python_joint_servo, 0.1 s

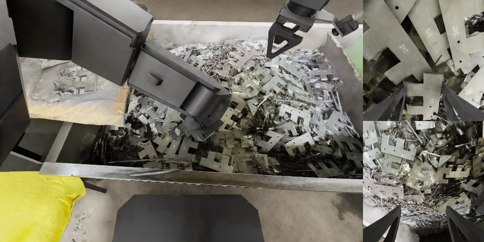R joints -105 43 115 -91 83 -14 -70, 588 -214 245, 5 7 -100, -85 52 -1, 65. L joints 83 -2 -120 100 -77 -49 61, 444 -16 56, -2 17 -99, 77 63 9, 52. Torso joints 187. Base. Camera 219 23 503, 51 0 -86, 0 -100 0
right.servo_j([-1.826, 0.754, 2.002, -1.581, 1.455, -0.247, -1.217])
right.gripper.move(0.065)
left.servo_j([1.443, -0.029, -2.099, 1.749, -1.351, -0.849, 1.057])
left.gripper.move(0.052)
torso.move(0.187)
base.move(0.000, 0.000, 0.000)

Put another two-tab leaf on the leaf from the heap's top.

right.gripper.move(0.066)
left.servo_j([1.447, -0.030, -2.096, 1.753, -1.350, -0.855, 1.065])
left.gripper.move(0.045)
